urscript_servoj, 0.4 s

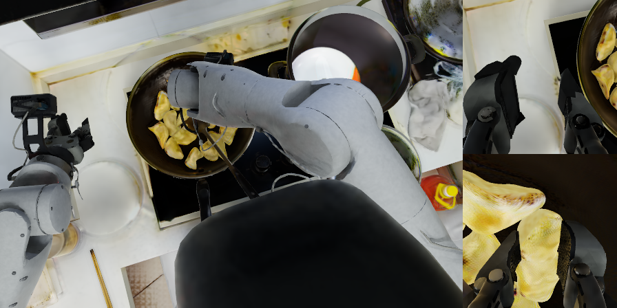R joints 28 -109 -68 -65 117 55 17, 464 -67 108, 8 -30 -95, -41 -88 24, 31. L joints 66 -29 -78 -128 30 27 -64, 465 268 293, 73 -16 -67, -21 -98 0, 29. Camera 185 17 995, 18 -5 -98, -30 -96 0
servoj([0.4965, -1.9027, -1.1945, -1.1346, 2.0484, 0.9515, 0.2945]) # right
rq_move(189) # right
servoj([1.1577, -0.5102, -1.3682, -2.2362, 0.5206, 0.4681, -1.1127]) # left
rq_move(194) # left

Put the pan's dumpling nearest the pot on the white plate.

servoj([0.5203, -1.9049, -1.1868, -1.1473, 2.0514, 0.9587, 0.3018]) # right
rq_move(196) # right
rq_move(192) # left
